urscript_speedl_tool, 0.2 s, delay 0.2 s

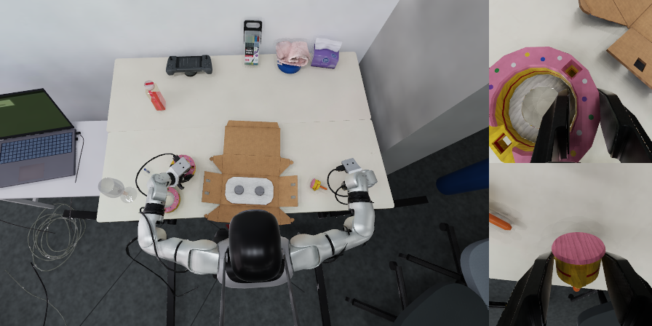R 407 952 216, 6 99 11, 96 -9 26, 39. L -218 962 266, 49 77 41, 65 -1 -76, 22. Camera 1016, 0 95 31, 100 0 0

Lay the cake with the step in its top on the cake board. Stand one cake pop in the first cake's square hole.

speedl(in_tool([0.004, -0.032, -0.013, 0.11, 0.28, -0.10]), a=5) # right
rq_move(255) # right
speedl(in_tool([0.010, 0.105, 0.008, 0.02, -0.01, 0.00]), a=5) # left
rq_move(255) # left
